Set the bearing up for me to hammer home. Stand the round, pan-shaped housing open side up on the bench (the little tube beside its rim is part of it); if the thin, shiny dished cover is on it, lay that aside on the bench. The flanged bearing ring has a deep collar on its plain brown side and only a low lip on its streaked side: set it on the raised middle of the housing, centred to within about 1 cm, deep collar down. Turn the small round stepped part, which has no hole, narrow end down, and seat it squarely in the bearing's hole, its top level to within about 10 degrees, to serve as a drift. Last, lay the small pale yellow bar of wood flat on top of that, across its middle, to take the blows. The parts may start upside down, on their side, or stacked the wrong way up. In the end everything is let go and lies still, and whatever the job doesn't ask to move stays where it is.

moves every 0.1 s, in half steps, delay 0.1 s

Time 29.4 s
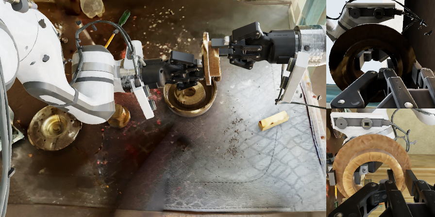C559 R512644376400500507500400500024e593559288 L514664377599491495509600500032e419573317

R494510499500500500514 L500490500
R494514499500500500510 L500488500
R494516499500500500523 L500488498
R494520499500500500517 L499484498
R494522499500500500515 L499478496
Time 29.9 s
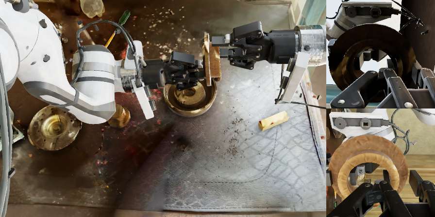C559 R512644376400500507500400499041e593559288 L514666377600493495507600500032e419573317

R494524499498500500506 L497470495
R500524498498500500505 L495470497
R506526499 L493466496498502493490
R521526497 L484468496498502493490
R538526497 L478468497498502493490
R555526495 L467470498499502496490
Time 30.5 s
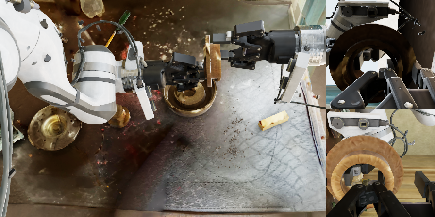C559 R512643376400499507501400499052e594559288 L514667377600495496505600500032e419572317

R567526494 L459470498
R579526490 L453478499499502512490
R585524488 L447484499499504529490
R595526484497496495500 L450484496500506541490
R601526482498496493500 L459478492501506548490
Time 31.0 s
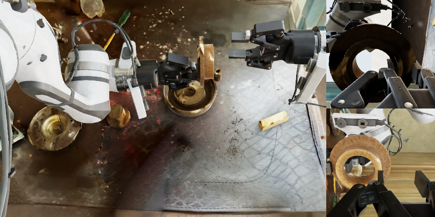C559 R523643376400497508503400499052e596560287 L509671380600503497497600501032e419571316

R578528484498496493500 L473468485500506535490
R580528483496496493500 L480468481498506534490
R583528481496496493500 L480474481498506534490
R583528481496496493500 L478480482496504532490
R594528480494496492500 L477482486498504534490
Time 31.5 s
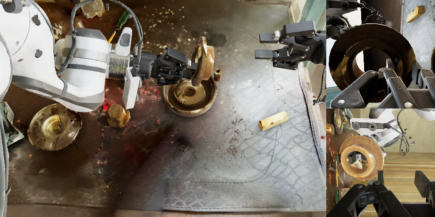C559 R539643374400496508503400497052e600560285 L504673382595531497469595503032e423563308

R598528479494496492500 L474484487497504538490
R585530480494496492500 L476482488498504534490
R572530485491496494500 L476482490497502538490
R557530485491496494500 L471484491498502543490
R538532489491496494500 L469490492498500549490
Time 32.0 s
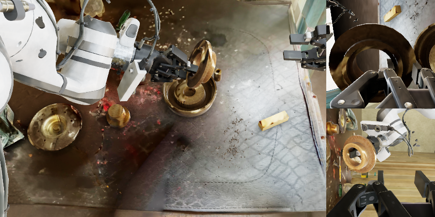C559 R552643372400497508502400496052e603560283 L502676383586551497449586504032e427559302

R525532492491496496500 L469490492498500551490
R516532494491496496500 L468490494499500553490
R512532495491494496500 L467492494499500553490
R512534495491496496500 L464494497499498553490
R512534495491496494500 L463496499499498553490
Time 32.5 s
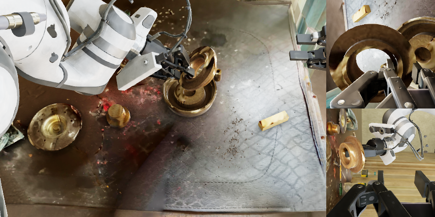C559 R554642371400497508502400496052e604560283 L498680384564577497424564506032e431557297

R512534495491496494500 L463498501499496553490
R512534495491496494500 L462498503501496554490
R512534495491496494500 L463498507501496554490
R512534495491496494500 L462496511503496554490
R511530499493498496500 L463500516503494554490
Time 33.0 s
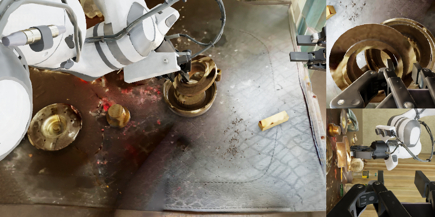C559 R555643370400499507501400497052e604560283 L492685383531595497405531507032e437556295

R509526504495500497500 L462506520505494555490
R506520508 L467518519503494546490
R504516507 L469526515499496537490
R502512507 L471526516497496530490
R501512506 L471516516497496522490
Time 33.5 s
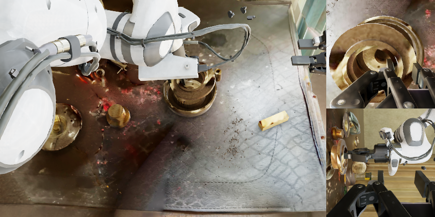C559 R556645370400499506501400499052e606561283 L490689384508600501401508508032e441558296

R501508504 L473510516498496516490
R499508504 L476504513500496510490
R499508504 L477502511498496510490
R499508504 L477502511498496508490
R499508504 L479500511500496508490
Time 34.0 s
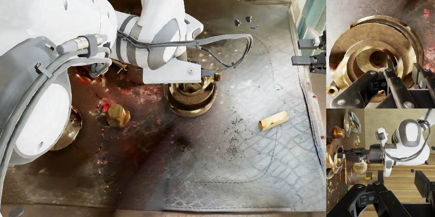C559 R556646370400499506501400499052e606562284 L489694385503600500400503507032e443560299

R499508504 L481500512501496506490
R500506502 L481498512501496506490
R498504501 L482496514502498507490
L482492514502498507490
L484490517503498505490
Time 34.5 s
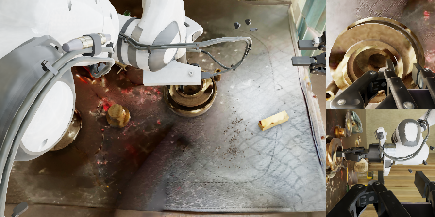C559 R556647370400500507500400500052e606562284 L489696384502600499400502507032e444561300

L484488517503498505490
L484488517503496505490
L482488514503496505490
L482488514503496505490
L482488514503498505490
L482488514503498505490
L482488514503498505490
L483488512503498505490
L483488512503498505490
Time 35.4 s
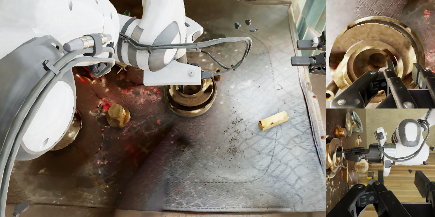C559 R556647371400500507500400500052e606562284 L489696385502600499400502507032e444561300

L485488511
L487490509
L487490509
L490490508
L491492504
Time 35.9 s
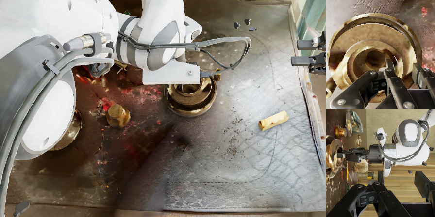C559 R556647371400500507500400500052e606562284 L488696386501600500400501506032e444561300

L491492504
L491492502
L491492502
L491492502
L491492502
L491492502
L493492502
L494492501
L496494499
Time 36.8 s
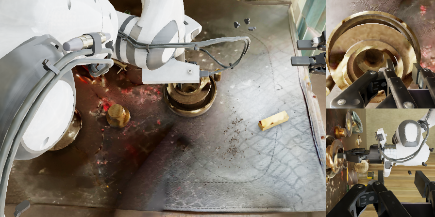C559 R556647371400500507500400500052e606562284 L487695386500600501400500506032e444561300

L497494497
L497494497
L497494495
L497496495
L497496495
L497496495
L497496495
L497496495
L497496495
L497496495
L499496496
L503496497
L507496498
L509500498
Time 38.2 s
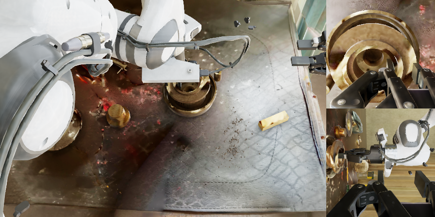C559 R556647371400500507500400500052e606562284 L487695387500600501400500506032e444561300

L508504500
L508506500
L506510499
L506512499
L506514499
L506516499
L506518499
L506518499
L506518501
L506518501498500501516
L506516501498500500516
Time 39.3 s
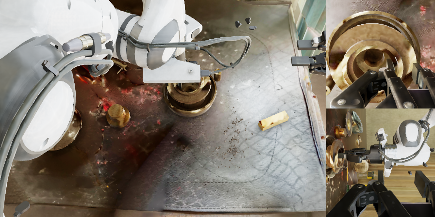C559 R556647371400500507500400500052e606562284 L487695386500600500400500506032e444561300

L506516501498500500516
L504518499498500501509
L502524492
L500526490
L499528487
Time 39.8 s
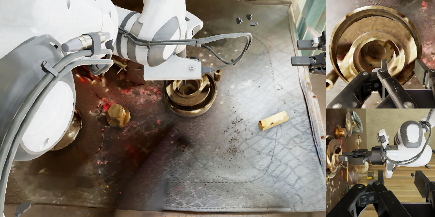C559 R556647371400500507500400500052e606562284 L488693388500600502400500505048e444561300

L499528487
L499528487
L499528489
L499528489
L498522491
L498516491
L498494493
L499474494
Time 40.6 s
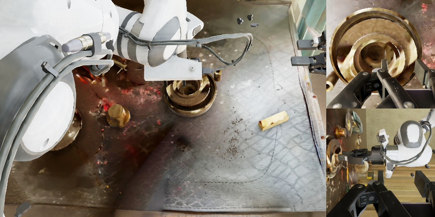C559 R556647371400500507500400500052e606562284 L488693387500600501400500505048e444561300

L486454490498488501500
L473444485498476500500
L454460476498464500508
L440482469498454500508
L433504461496448499510
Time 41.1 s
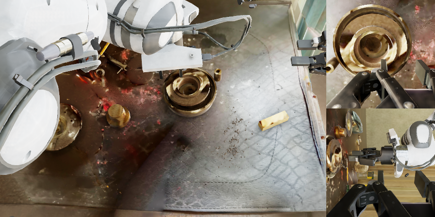C559 R556647371400500507500400500052e606562284 L484683388499600502400499491056e441557295

L432518457496446499500
L434522457497446497509
L438520460497444495500
L439518462499444494508
L443518465501444494500
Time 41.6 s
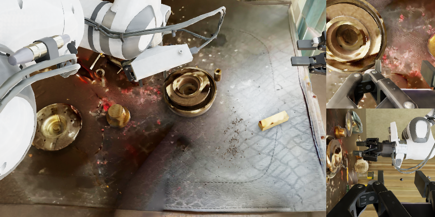C559 R556647371400500507500400500052e606562284 L471683383497600499409497458065e437554290

L443518465501444494509
L442518467503442495500
L442518467504442493508
L442518469504442493500
L442516469504444493509
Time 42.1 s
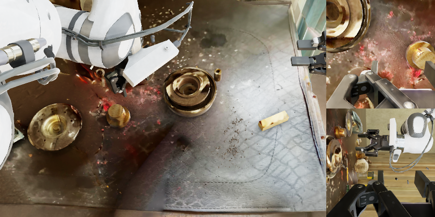C559 R556647371400500507500400500052e606562284 L461683379497600499427497432076e434551286

L444516470503444495505
L444520470503442495508
L445526472503444495500
L462524478503460495500
L473536483503472495500
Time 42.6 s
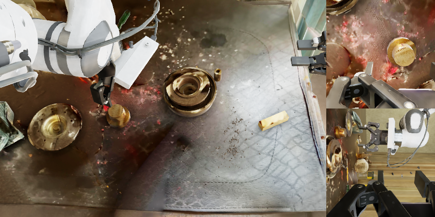C559 R556647371400500507500400500052e606562284 L448685374497600498457497410087e430550282

L486544488505480495500
L492550490505484495500
L494552492503486495500
L493550496503488495500
L494544501503490495500
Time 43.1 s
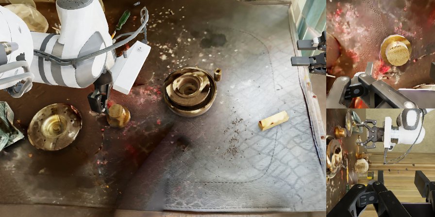C559 R556647371400500507500400500052e606562284 L446689372498600499465498406087e430550283

L495544503503492497500
L498542501503494497500
L500544502
L500544502
L500540502
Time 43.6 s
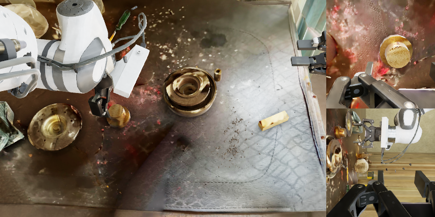C559 R556647371400500507500400500052e606562284 L445692372498600499467498406087e430550284

L500534502
L501528502
L501526502
L501524504
L501524502
L501524502
L501524502
L501524502
L501524502
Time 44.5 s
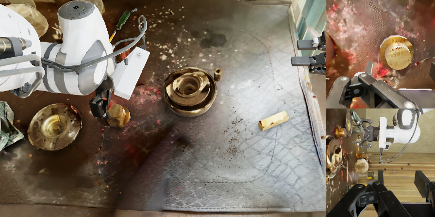C559 R556647371400500507500400500052e606562284 L445693372498600499467498405087e431551286

L500522502
L500518502
L500510502
hold
hold
